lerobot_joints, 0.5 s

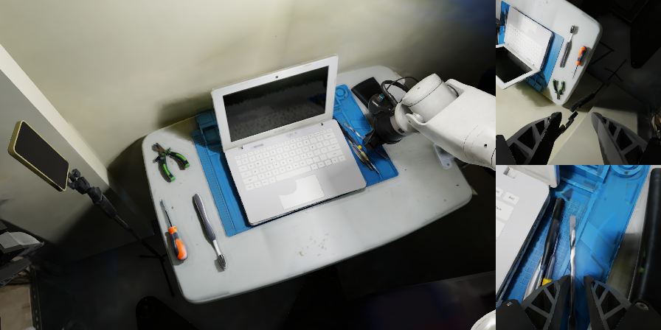R joints -24 -31 -10 -58 63 30 27, 469 -428 17, 28 14 -95, 46 -89 0, 18. L joints -36 16 14 -133 -11 -28 -83, 300 268 352, 32 -33 -89, -46 77 -45, 34. Camera 116 6 860, 40 -12 -91, -28 -96 0
{"right_j1.pos": -24.4, "right_j2.pos": -31.0, "right_j3.pos": -10.0, "right_j4.pos": -58.1, "right_j5.pos": 63.0, "right_j6.pos": 30.4, "right_j7.pos": 27.2, "right_grip.pos": 22, "left_j1.pos": -36.0, "left_j2.pos": 16.3, "left_j3.pos": 13.7, "left_j4.pos": -133.0, "left_j5.pos": -11.0, "left_j6.pos": -27.7, "left_j7.pos": -83.4, "left_grip.pos": 41}

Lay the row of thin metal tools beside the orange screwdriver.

{"right_j1.pos": -24.4, "right_j2.pos": -30.9, "right_j3.pos": -9.9, "right_j4.pos": -58.4, "right_j5.pos": 63.0, "right_j6.pos": 30.4, "right_j7.pos": 27.0, "right_grip.pos": 0, "left_j1.pos": -36.0, "left_j2.pos": 16.3, "left_j3.pos": 13.7, "left_j4.pos": -133.0, "left_j5.pos": -11.0, "left_j6.pos": -27.7, "left_j7.pos": -83.4, "left_grip.pos": 42}
